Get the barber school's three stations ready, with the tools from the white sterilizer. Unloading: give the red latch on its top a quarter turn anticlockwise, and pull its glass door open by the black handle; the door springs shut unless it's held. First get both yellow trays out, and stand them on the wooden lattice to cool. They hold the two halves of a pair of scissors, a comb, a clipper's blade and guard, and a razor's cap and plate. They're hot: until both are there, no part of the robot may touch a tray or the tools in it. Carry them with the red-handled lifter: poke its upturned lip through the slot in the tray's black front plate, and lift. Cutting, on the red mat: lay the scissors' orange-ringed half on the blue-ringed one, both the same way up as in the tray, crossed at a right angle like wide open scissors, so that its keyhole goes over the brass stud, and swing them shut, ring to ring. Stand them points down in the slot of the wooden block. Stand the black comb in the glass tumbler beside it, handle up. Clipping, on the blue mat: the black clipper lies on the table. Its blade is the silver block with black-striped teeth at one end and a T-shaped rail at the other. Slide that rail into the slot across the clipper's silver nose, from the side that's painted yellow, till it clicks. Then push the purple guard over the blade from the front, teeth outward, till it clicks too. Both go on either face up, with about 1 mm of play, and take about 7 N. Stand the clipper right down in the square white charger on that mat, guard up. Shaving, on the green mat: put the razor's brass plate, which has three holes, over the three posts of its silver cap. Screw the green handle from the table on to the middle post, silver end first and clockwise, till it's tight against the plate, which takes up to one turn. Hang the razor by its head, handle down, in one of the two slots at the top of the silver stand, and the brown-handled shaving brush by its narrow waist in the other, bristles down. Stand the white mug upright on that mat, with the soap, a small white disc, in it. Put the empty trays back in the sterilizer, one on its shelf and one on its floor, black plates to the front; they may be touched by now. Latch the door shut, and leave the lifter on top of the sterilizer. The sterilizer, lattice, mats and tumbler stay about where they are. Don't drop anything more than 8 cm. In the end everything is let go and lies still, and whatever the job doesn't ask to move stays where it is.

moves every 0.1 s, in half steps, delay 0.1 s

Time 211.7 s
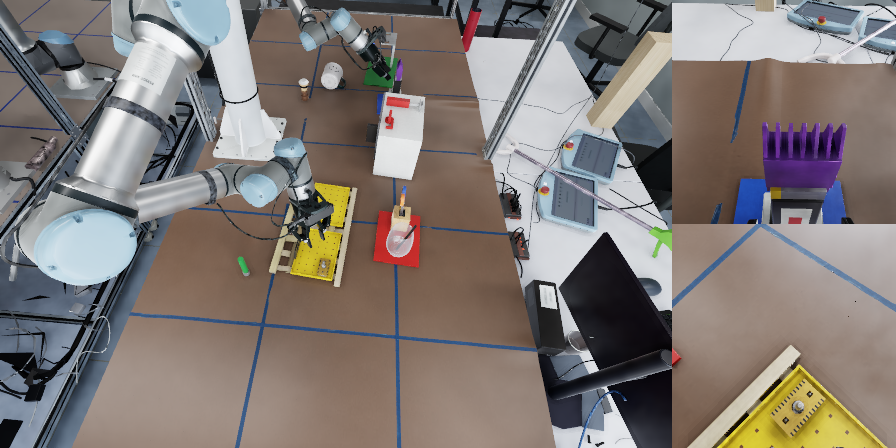C555 R486720391518594472417499444044 L562712602571570493493498400059

hold
hold
R504510496500500500479
R507522489498500500479
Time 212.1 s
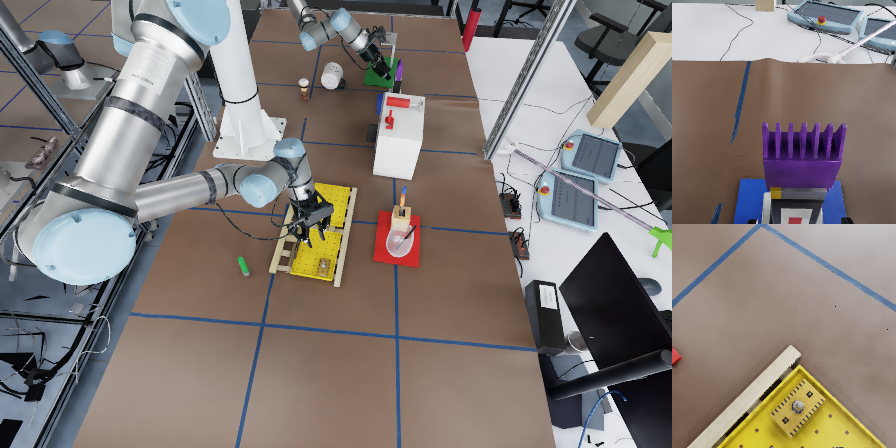C555 R486720391519594472417500444044 L562712602571570493493498400059

R518548474498500500479
R526574461
R528586459500500500489
R528590459
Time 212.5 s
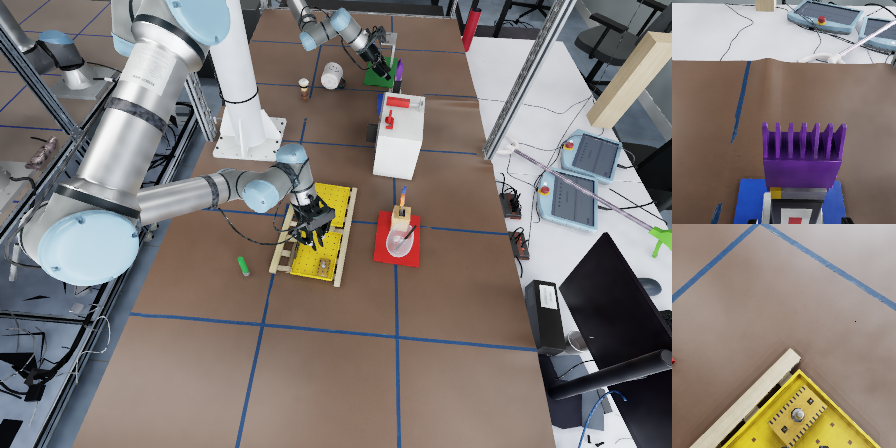C555 R488724389519594471417499444023 L562712602571570493493498400059

R523580468
R518568474
R514552483
R509538487
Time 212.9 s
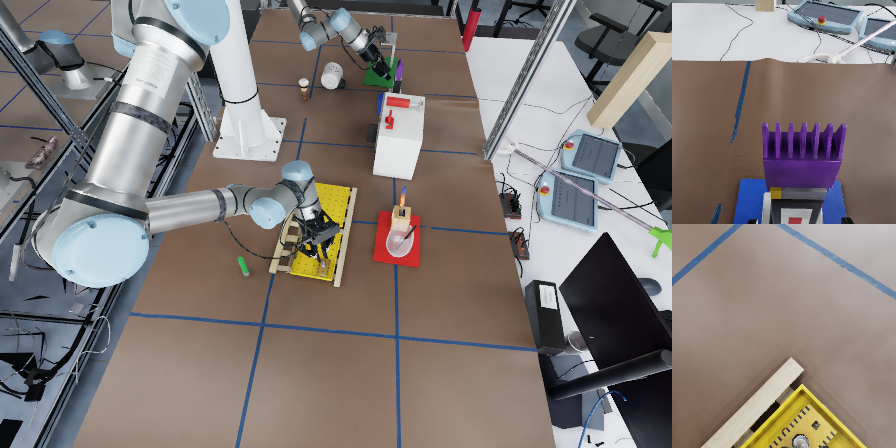C555 R491735384519594472417499444023 L562712602571570493493498400059

R507528491
R504520496
R504514498
R502510500
